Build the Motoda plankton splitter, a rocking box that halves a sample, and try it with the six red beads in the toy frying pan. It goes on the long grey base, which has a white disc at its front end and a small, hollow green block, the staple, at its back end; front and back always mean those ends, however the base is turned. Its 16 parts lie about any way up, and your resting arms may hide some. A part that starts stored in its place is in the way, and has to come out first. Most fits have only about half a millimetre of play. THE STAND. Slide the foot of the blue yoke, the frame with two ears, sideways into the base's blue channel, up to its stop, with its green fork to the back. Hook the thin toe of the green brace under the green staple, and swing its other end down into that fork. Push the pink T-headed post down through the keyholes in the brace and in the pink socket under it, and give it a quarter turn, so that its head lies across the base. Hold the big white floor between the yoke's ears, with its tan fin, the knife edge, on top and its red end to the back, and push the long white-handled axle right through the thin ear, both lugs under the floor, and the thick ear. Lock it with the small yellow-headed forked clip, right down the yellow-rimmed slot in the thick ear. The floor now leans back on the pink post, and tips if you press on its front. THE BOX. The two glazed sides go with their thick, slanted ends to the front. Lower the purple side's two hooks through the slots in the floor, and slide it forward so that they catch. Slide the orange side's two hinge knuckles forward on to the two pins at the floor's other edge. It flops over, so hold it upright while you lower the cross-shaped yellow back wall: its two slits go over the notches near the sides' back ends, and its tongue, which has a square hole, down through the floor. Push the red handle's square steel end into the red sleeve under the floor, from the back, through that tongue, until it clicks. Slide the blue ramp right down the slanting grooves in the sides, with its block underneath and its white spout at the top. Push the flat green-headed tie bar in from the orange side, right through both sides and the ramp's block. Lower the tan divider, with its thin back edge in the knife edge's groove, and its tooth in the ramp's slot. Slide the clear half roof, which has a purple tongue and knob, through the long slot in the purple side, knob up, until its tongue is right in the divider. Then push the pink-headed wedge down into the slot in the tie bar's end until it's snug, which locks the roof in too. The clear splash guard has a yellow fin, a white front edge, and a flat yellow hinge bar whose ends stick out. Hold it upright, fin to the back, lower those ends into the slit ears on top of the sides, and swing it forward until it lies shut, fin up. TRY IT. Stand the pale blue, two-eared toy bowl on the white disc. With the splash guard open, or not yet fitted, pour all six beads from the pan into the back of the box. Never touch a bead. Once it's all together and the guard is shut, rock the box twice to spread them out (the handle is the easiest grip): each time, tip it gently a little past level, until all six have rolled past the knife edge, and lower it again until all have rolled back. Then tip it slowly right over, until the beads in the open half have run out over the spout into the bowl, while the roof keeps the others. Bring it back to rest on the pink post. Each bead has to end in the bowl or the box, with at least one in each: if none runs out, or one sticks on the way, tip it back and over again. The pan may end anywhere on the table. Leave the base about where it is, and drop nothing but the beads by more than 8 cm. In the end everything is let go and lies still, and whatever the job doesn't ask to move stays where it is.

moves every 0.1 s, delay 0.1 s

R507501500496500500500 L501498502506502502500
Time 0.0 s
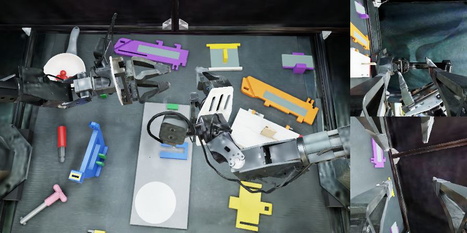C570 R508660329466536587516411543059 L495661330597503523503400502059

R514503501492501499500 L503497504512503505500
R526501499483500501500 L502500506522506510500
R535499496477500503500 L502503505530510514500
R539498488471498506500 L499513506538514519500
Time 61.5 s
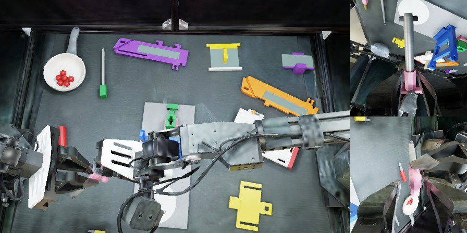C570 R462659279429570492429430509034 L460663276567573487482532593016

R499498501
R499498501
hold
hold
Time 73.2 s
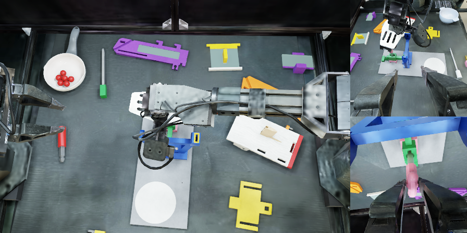C570 R494690323507597525403501523017 L447644300588548506507500400034

R499494505500534502490
R499494505501536502490
R499495505500536502490
R498494505500536502490
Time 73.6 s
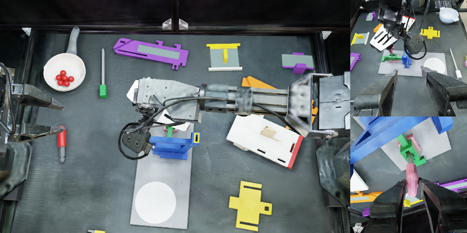C570 R495690323516597520421501561017 L447644300588548506507500400034

R499494505500537502490
R499494505500537501490
R499495504500536501490
R499495505500537502490
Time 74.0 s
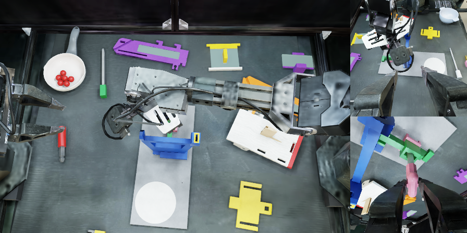C570 R495690323524597510457501590017 L447644300588548506507500400034

R499495506500534502490
R499495506500531502490
R499495505501524502490
R499495506501518502490
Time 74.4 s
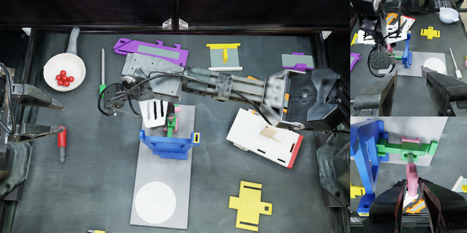C570 R496690322526597499497502600017 L447644300588548506507500400034

R499498502502509501490
R500501498502502500490
hold
hold
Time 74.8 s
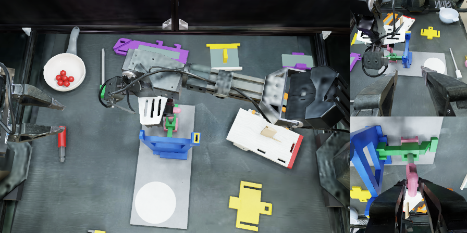C570 R496690322526597496509502600017 L447644300588548506507500400034

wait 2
R500501501502499500519
R500501501502499500519
R500501501502499500515
R500497501
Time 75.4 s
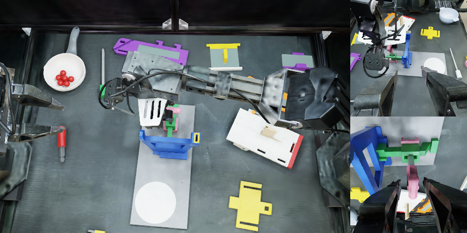C570 R495691322526597497508501600033 L447644300588548506507500400034

R500496502
R501496502
R500496500
R500497501
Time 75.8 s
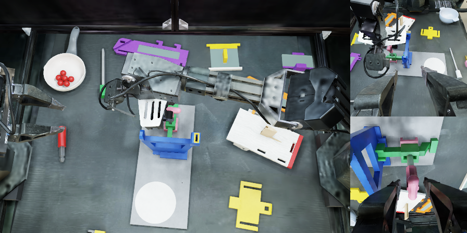C570 R496691322526596498508500600034 L447644300588548506507500400034

R500496500
R498493500
R496490500500500502500
R494485501
R493482501
R494480501
R494483500499499500500
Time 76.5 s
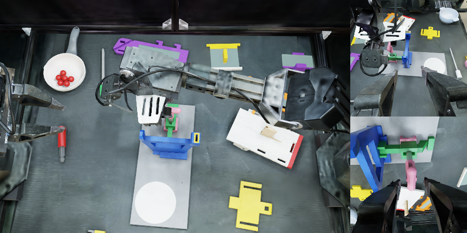C570 R494686322525597498508499600034 L447644300588548506507500400034

R494484500
R494485499
R501481500499501500500
R507477502499503500500
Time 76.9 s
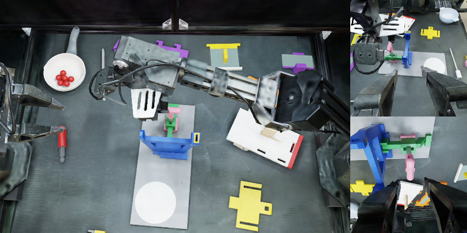C570 R493678322525597498508500600034 L447644300588548506507500400034

R521481501499505498500
R532484502498506496500
R544484499498507495500
R552486498498507493500
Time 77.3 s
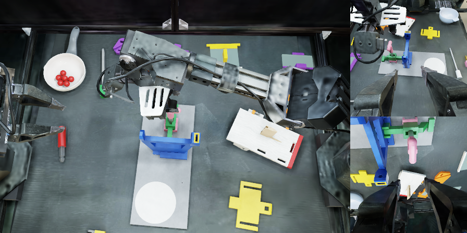C570 R501673320529595495512501599034 L447644300588548506507500400034

R560488496499509492491
R566493494498510491491
R571501495497511488495
R574508497497513486500
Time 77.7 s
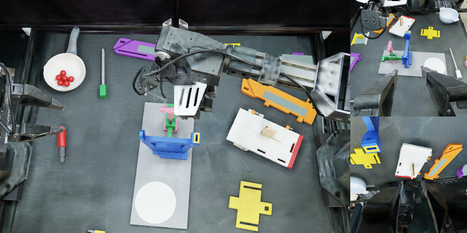C570 R522670317539592490521502598026 L447644300588548506507500400034

R565521501497514484500
R555530503496514484500
R539544507496514484500
R529554510496515484500
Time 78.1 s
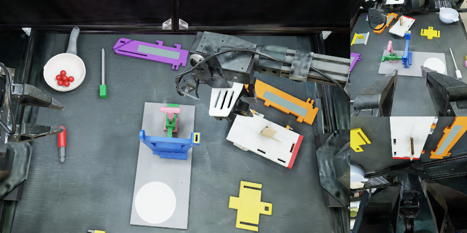C570 R543676317552583480536500593026 L447644300588548506507500400034

R521556508496512486500
R519553505496509488500
R514539495496503493500
R511528488496499497500
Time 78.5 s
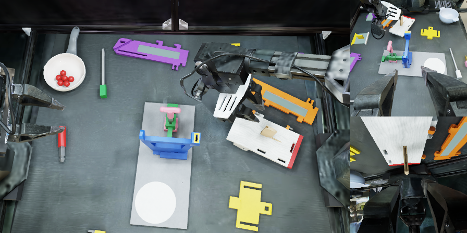C570 R550692319559575471546497589026 L447644300588548506507500400034

R507517490497499498500
R504510494498499498500
R504506497
R503505498
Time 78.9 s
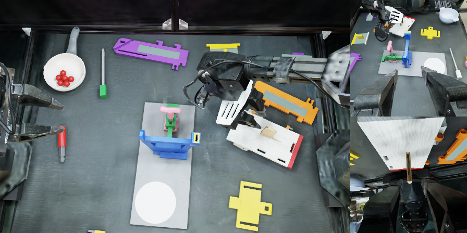C570 R552696317560575471546498589026 L447644300588548506507500400034

R503505498
R503505498
R503504498
R501503499
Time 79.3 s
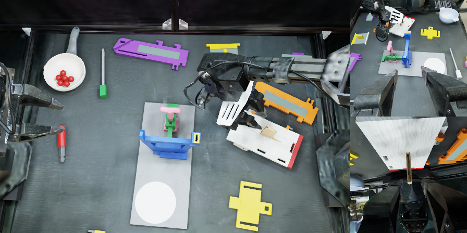C570 R552697316560574470546498589026 L447644300588548506507500400034

R501502500
hold
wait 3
R502504497499499501500
R505509493
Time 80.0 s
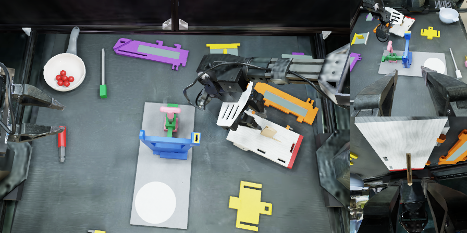C570 R553698316561573470546499589026 L447644300588548506507500400034

R508511492499499501500
R510512493
R509510495
R508509496
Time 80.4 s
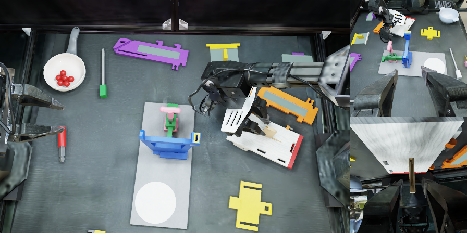C570 R556702313562572469545500589026 L447644300588548506507500400034

R504504497
R502500499
R500497500
R499497500
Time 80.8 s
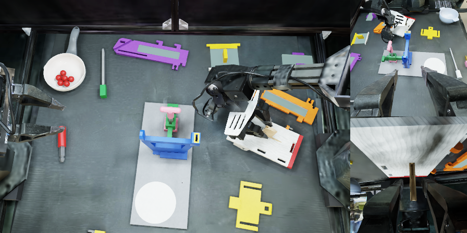C570 R558705313562572469545500589026 L447644300588548506507500400034

R499497500
R499497501
R499497500
R499497500
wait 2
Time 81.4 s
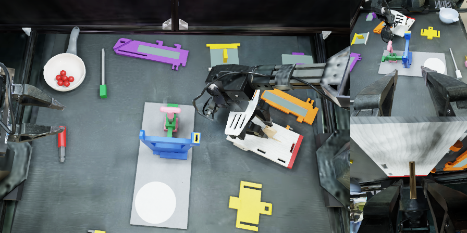C570 R557704313561573469545500589026 L447644300588548506507500400034

hold
R500500500500499500474
R500500500500500499474
R500500501500500500488
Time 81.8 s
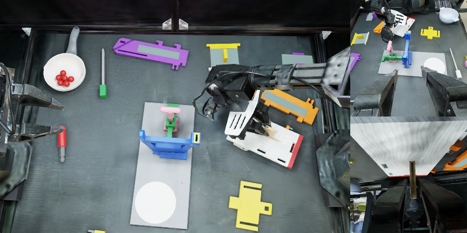C570 R557704313561573469545500590010 L447644300588548506507500400034

R500500500500500500493
R500500500500500500493
R499500500500500500493
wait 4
R496499502
R493497504501501501493
R494489503
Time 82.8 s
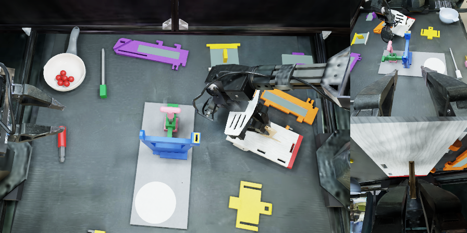C570 R557704313561573470544500590008 L447644300588548506507500400034

R497482502
R497467503501498501493
R495455506501496503493
R486443512500485507493
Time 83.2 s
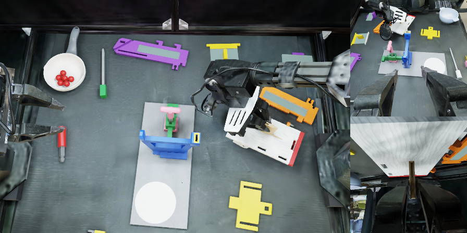C570 R556697313561573470543500590008 L447644300588548506507500400034

R477436517500476510493
R464439521499464512493
R455444524499457513493
R448450523500453513493
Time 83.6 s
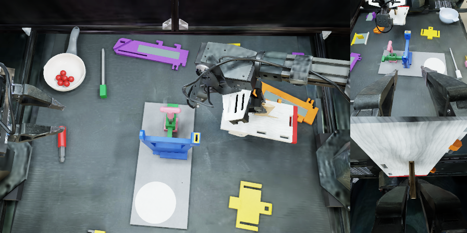C570 R547677320559580488510507599008 L447644300588548506507500400034

R444454520501452512493
R439460516503451509493
R436463513505450508493
R435467505507451506493
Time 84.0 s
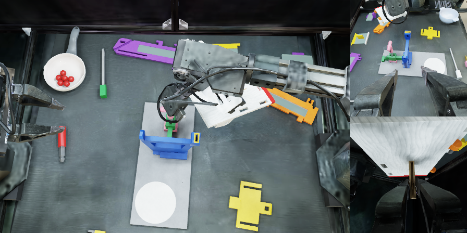C570 R528661326545587520449506586008 L447644300588548506507500400034

R435470499508451504493
R440478493510456502493
R445485490510460501493
R456503488509468499493
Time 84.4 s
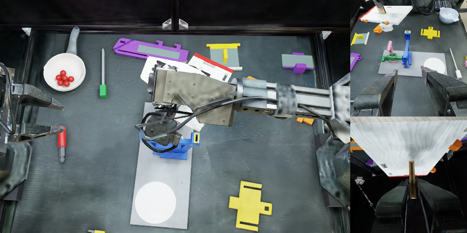C570 R507652325521586547409500542008 L447644300588548506507500400034

R466517487509474498493
R477530489507483498493
R485536490505489498493
R491532493502495499493
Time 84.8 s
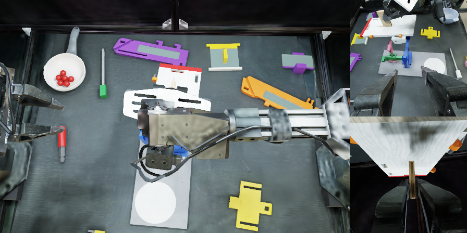C570 R496658320507581558401499513008 L447644300588548506507500400034

R495526494500498499493
R497515497
R498509498
R498505500
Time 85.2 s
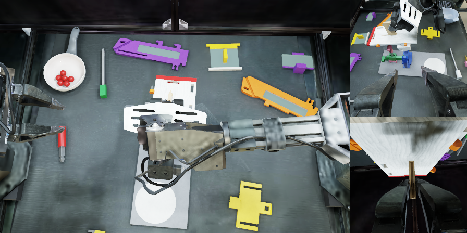C570 R495665318506582558400501510008 L447644300588548506507500400034

R498504501
R498503501
R498504501
R499502501
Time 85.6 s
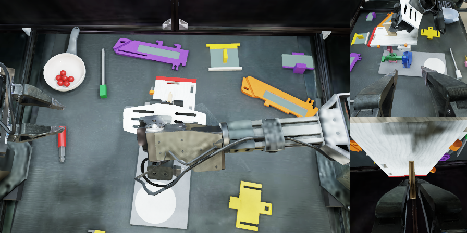C570 R494666317506582558400501510008 L447644300588548506507500400034

hold
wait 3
R500503499499500500493
R499506498
R499509498498499500493
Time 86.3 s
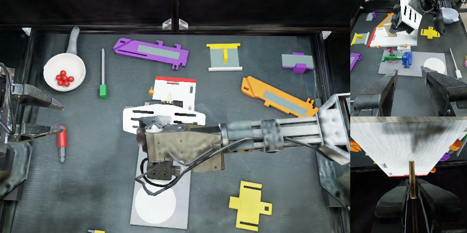C570 R494667318506581558400501510008 L447644300588548506507500400034

R500510498
R500507498
R500503499
hold
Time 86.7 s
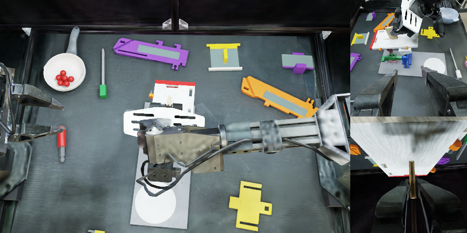C570 R494669317506582557400501509008 L447644300588548506507500400034

hold
R500503499
R500505499
R499507498
R499508499
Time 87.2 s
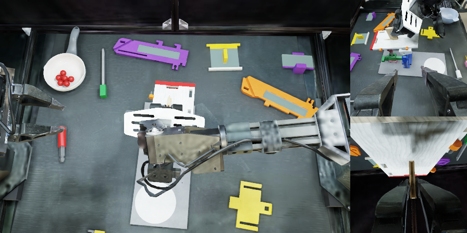C570 R494670317506582557400501509008 L447644300588548506507500400034

R499508498
R499509498
R499509498
R499509499
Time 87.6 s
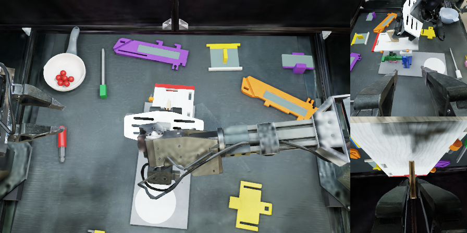C570 R494673316506582557400501509008 L447644300588548506507500400034

R500506499
R500504499
hold
hold
